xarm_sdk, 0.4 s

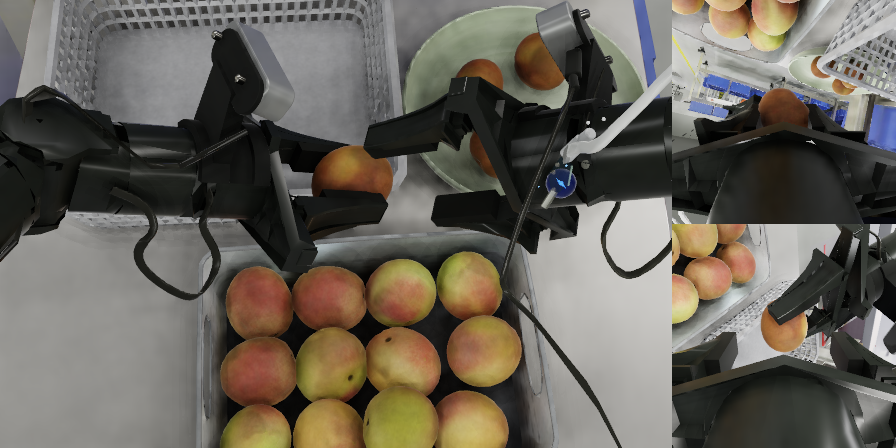R 327 -43 183, 20 83 -53, 10 52 85, 79. L 339 4 155, 22 -85 -48, 90 37 -24, 41. Camera 3 1 726, 47 2 -88, 1 -100 -2
right.set_servo_cartesian([327.4, -42.5, 182.7, 121.8, 0.9, 167.2])
right.set_gripper_position(788)
left.set_servo_cartesian([339.0, 4.1, 155.0, -153.5, 57.7, 135.0])
left.set_gripper_position(408)

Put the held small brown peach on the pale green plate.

right.set_servo_cartesian([333.6, -20.8, 168.5, 121.8, 0.9, 167.3])
right.set_gripper_position(800)
left.set_servo_cartesian([338.5, 4.0, 154.8, -153.4, 57.6, 135.0])
left.set_gripper_position(366)
